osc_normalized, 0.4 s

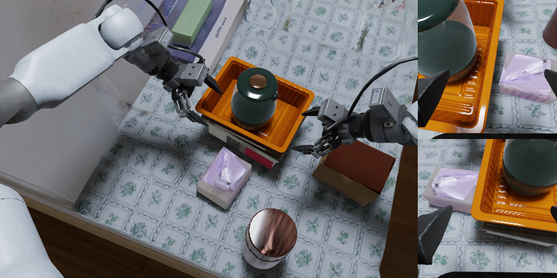R 563 12 227, 0 75 -66, 100 0 0, 98. L 545 219 231, 1 -75 -67, -100 -1 0, 98. Camera 101 55 1010, 42 17 -89, 37 -93 0

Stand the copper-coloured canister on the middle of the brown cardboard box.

[-0.322, -0.159, -0.006, 0.000, 0.000, 0.000, -1.00, -0.343, -0.147, -0.007, 0.000, 0.000, 0.000, -1.00]
